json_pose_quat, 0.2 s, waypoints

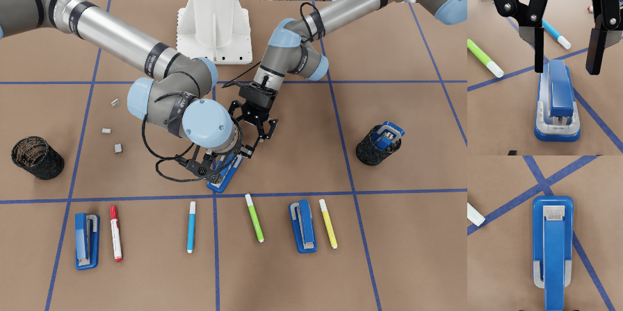R 496 38 99, -32 20 -93, -51 -86 -1, 45. L 444 74 24, 61 -36 -71, -51 -86 0, 80. Camera 852 -10 807, -42 6 -91, 5 100 5
{"right": {"position": [0.496, 0.038, 0.099], "rotation": [0.054, -0.947, 0.260, 0.183], "gripper": 0.045}, "left": {"position": [0.444, 0.074, 0.024], "rotation": [0.102, 0.890, -0.246, 0.370], "gripper": 0.080}}

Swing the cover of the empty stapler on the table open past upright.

{"right": {"rotation": [0.054, -0.947, 0.260, 0.182], "gripper": 0.046}, "left": {"position": [0.447, 0.070, 0.024], "rotation": [0.102, 0.890, -0.247, 0.370]}}
